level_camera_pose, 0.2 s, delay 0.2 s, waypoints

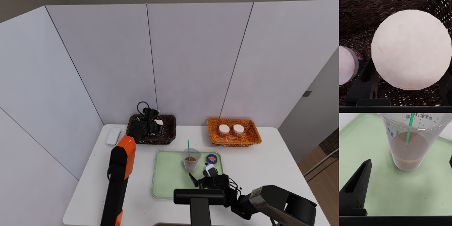R 126 762 357, -47 34 82, 87 0 49, 96. L -90 749 619, 21 77 61, 95 0 -33, 60. Camera 858, -2 71 70, 100 2 0
R532690339453534582587500549096 L477687405521577561595500467060

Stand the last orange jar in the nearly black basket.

R529693346454534582587500549096 L479697410521577560594499467049
